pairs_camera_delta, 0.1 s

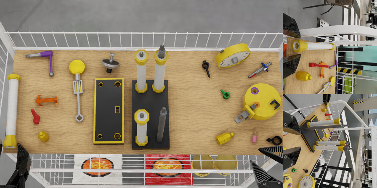R 225 123 850, -72 -45 53, 65 -71 27, 27. L -297 123 1012, -5 -72 69, 100 -5 2, 36. Camera 1025, 0 -35 -94

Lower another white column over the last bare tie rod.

R: rotation rx=-0.1 ry=+0.0 rz=-0.1 grip=-1 | L: position x=+0 y=-4 z=+5 rotation rx=+0.0 ry=+0.1 rz=-0.1 grip=-1
